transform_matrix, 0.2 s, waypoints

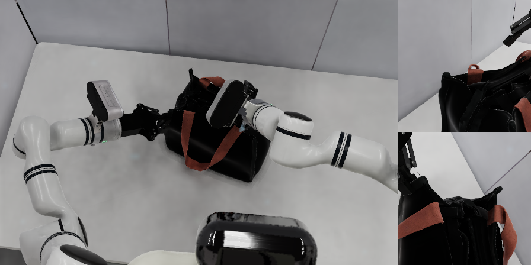R 487 34 204, 59 29 -75, 79 -39 47, 60. L 441 192 165, 48 -72 -50, -83 -55 0, 6. Camera -85 54 1224, 43 5 -90, 11 -99 0
right matrix: 0.156 0.791 0.591 0.487 0.872 -0.392 0.294 0.034 0.465 0.470 -0.751 0.204; gripper: 0.060
left matrix: 0.275 -0.832 0.482 0.441 -0.418 -0.555 -0.719 0.192 0.866 -0.004 -0.500 0.165; gripper: 0.006

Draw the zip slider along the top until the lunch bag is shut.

right matrix: 0.160 0.787 0.596 0.485 0.874 -0.394 0.285 0.018 0.459 0.475 -0.751 0.204
left matrix: 0.275 -0.831 0.483 0.442 -0.418 -0.556 -0.719 0.192 0.866 -0.004 -0.500 0.165; gripper: 0.000
